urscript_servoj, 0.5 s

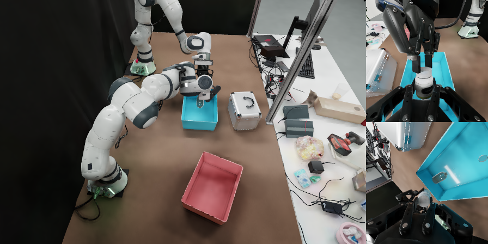R joints 12 30 40 -105 36 157 50, 477 72 245, 0 71 -70, -63 -55 -55, 38. L joints -15 11 -19 -125 -66 143 110, 475 105 207, -1 -71 -71, -100 1 0, 47. Camera 431 -981 1180, -5 62 -78, 100 8 0
servoj([0.2059, 0.5162, 0.6939, -1.8315, 0.6336, 2.7428, 0.8808]) # right
rq_move(145) # right
servoj([-0.2571, 0.1935, -0.3303, -2.1847, -1.1478, 2.4926, 1.9284]) # left
rq_move(118) # left

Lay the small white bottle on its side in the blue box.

servoj([0.0797, 0.5747, 0.8375, -1.8467, 0.4293, 2.7836, -0.0336]) # right
rq_move(254) # right
servoj([-0.2577, 0.1987, -0.3286, -2.1784, -1.1404, 2.4910, 1.9265]) # left
rq_move(234) # left
